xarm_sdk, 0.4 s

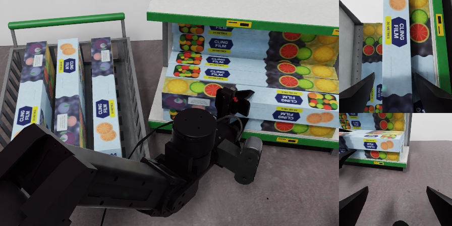R 240 -314 111, 97 -4 -26, -4 -100 -1, 92. L 455 -162 123, 73 -68 -6, -5 3 -100, 63. Camera -48 18 617, 71 -6 -70, -8 -100 0
right.set_servo_cartesian([240.2, -313.8, 110.9, -177.8, -75.0, -4.3])
right.set_gripper_position(850)
left.set_servo_cartesian([454.9, -162.1, 123.1, -93.2, -0.8, -133.2])
left.set_gripper_position(585)

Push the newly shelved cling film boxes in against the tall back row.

right.set_servo_cartesian([240.2, -313.8, 111.1, -177.8, -75.0, -4.4])
left.set_servo_cartesian([432.3, -159.3, 130.6, -93.3, -0.9, -133.9])
left.set_gripper_position(595)
